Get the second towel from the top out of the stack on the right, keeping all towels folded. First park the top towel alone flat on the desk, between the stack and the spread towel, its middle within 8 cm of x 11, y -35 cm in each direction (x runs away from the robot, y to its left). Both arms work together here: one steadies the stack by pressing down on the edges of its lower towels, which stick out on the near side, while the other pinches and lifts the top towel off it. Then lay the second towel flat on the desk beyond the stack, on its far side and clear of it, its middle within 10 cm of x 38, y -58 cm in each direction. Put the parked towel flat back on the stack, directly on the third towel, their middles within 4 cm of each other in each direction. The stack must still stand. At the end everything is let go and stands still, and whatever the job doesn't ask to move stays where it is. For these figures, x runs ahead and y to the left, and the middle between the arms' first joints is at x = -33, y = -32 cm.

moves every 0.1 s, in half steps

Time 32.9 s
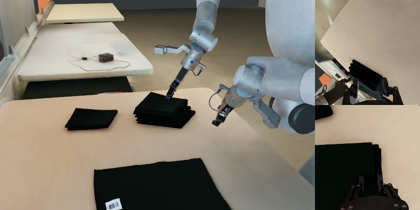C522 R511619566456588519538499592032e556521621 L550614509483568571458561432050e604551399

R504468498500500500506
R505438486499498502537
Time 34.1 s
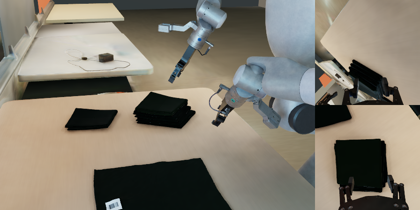C522 R515598556455588517536500593070e553511619 L550614509483568571458561432050e604551399

hold
hold
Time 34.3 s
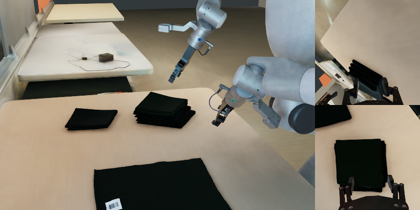C522 R515598556455588517536500593070e553511619 L550614509483568571458561432050e604551399

hold
hold
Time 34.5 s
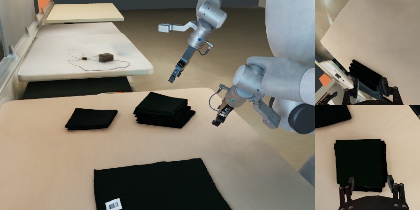C522 R515598556455588517536500593070e553511619 L550614509483568571458561432050e604551399

hold
hold
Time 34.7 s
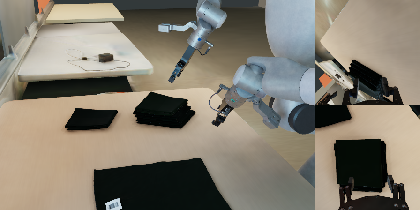C522 R515598556455588517536500593070e553511619 L550614509483568571458561432050e604551399

hold
hold
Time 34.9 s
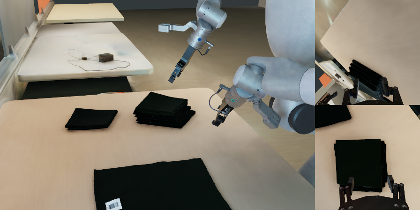C522 R515598556455588517536500593070e553511619 L550614509483568571458561432050e604551399

done
